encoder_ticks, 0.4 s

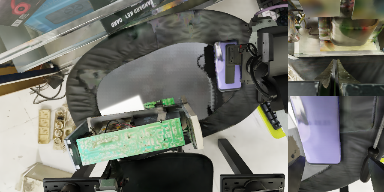R joints 8 117 97 -57 1 5, 406 -250 72, 23 1 -97, 5 -100 0, 86. L joints -90 85 31 -48 -72 -102, 151 145 50, 95 7 -31, 7 -100 0, 0. Camera 467 -13 784, -18 7 -98, -5 -100 -6
2143,3379,3156,1395,2059,2107,86,1024,3019,2404,1502,1232,882,0

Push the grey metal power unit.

2055,3196,3074,1366,2047,2046,87,1024,3019,2404,1503,1232,882,0
